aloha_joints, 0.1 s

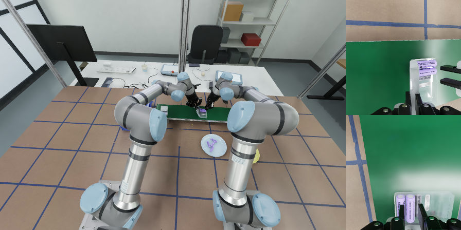R joints 87 -58 82 -114 -77 88, 690 -209 119, 0 24 -97, -100 2 0, 21. L joints -110 -134 -65 -61 66 -21, 671 -128 134, -1 -43 -90, -2 -90 43, 9. Camera -115 29 936, 66 3 -75, 6 -100 2
[-1.917, -2.330, -1.140, -1.073, 1.151, -0.361, 0.10, 1.523, -1.016, 1.439, -1.995, -1.339, 1.542, 0.24]

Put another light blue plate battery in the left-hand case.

[-1.917, -2.330, -1.140, -1.073, 1.151, -0.361, 0.00, 1.521, -1.022, 1.440, -1.993, -1.334, 1.544, 0.25]
